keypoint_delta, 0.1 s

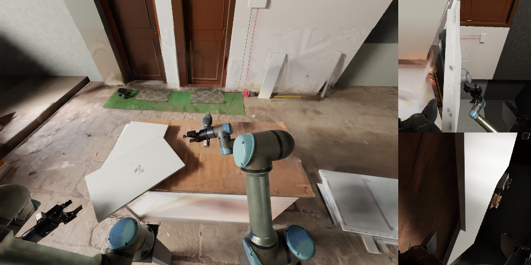R -97 829 721, -90 43 11, -44 -85 -30, 87. L -675 884 304, 68 -3 73, -3 -100 -2, 87. Camera 955, -1 73 69, 100 1 0

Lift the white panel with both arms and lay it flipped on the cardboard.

R450545468485493473501484478 L500500500
